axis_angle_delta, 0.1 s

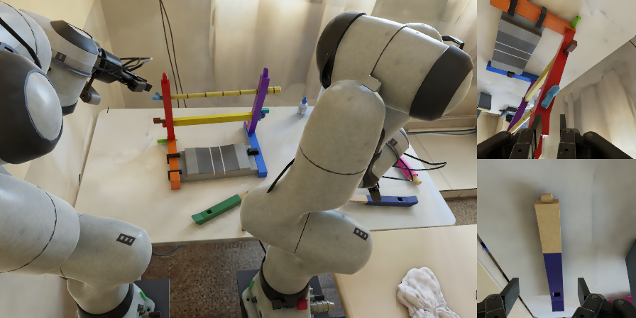R 277 -578 72, -7 -50 -86, 99 -16 1, 71. L 509 126 332, 41 -59 -70, 83 56 1, 24. Camera -317 -1 922, 66 -13 -74, -12 -99 7

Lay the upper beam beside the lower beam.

right position: 0.3 -0.6 -0.5; rotation: 0.06 0.20 0.98 1.9; gripper: 7.0
left rotation: -0.58 -0.43 -0.69 0.1; gripper: 2.5
